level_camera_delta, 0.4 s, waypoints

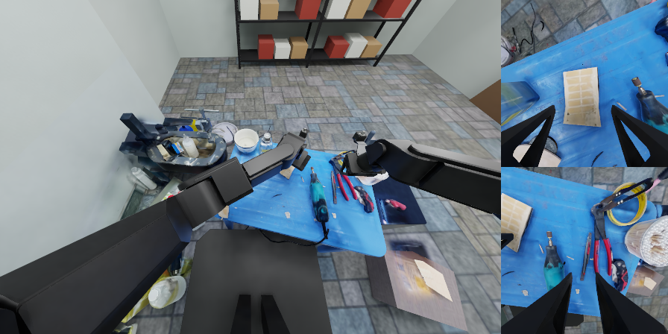R 353 450 240, 1 98 18, 100 -1 -4, 36. L 170 507 327, 21 94 26, 81 -2 -59, 86. Base. Camera 568, 0 87 50, 100 0 0

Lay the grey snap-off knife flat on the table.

R502560455489517502493 L425473498505495500502
